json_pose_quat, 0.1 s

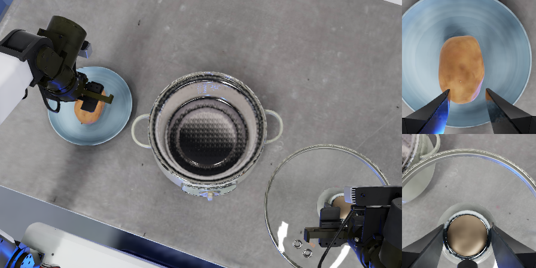R 293 -233 226, 45 17 -87, 34 -94 -1, 45. L 356 299 90, 5 0 -100, 2 -100 0, 36. Camera 193 -23 812, 24 8 -97, 32 -95 0
{"right": {"position": [0.293, -0.233, 0.226], "rotation": [0.048, -0.954, -0.166, -0.246], "gripper": 0.045}, "left": {"position": [0.356, 0.299, 0.090], "rotation": [0.001, -1.000, -0.010, -0.023], "gripper": 0.036}}

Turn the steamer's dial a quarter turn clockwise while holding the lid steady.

{"right": {"position": [0.305, -0.202, 0.227], "rotation": [0.046, -0.951, -0.179, -0.248], "gripper": 0.000}, "left": {"position": [0.328, 0.279, 0.100], "rotation": [0.014, -0.998, -0.027, -0.060], "gripper": 0.032}}
